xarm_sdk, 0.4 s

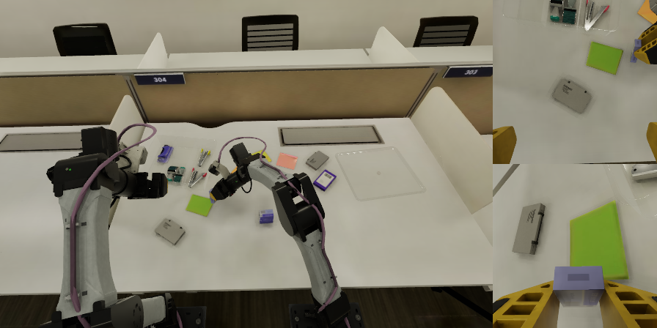R 398 113 79, -14 78 -61, 79 -29 -54, 27. L 277 271 314, 45 -2 -89, 0 -100 3, 91. Camera -82 -7 858, 62 0 -78, -2 -100 -2
right.set_servo_cartesian([397.6, 113.4, 78.7, -138.5, -35.0, 42.9])
right.set_gripper_position(247)
left.set_servo_cartesian([277.1, 271.3, 313.9, 178.2, -27.0, 0.9])
left.set_gripper_position(818)

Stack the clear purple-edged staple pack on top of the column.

right.set_servo_cartesian([396.2, 83.4, 100.5, -134.3, -20.6, 25.8])
right.set_gripper_position(0)
left.set_servo_cartesian([277.2, 271.2, 313.8, 178.2, -27.0, 0.9])
left.set_gripper_position(820)
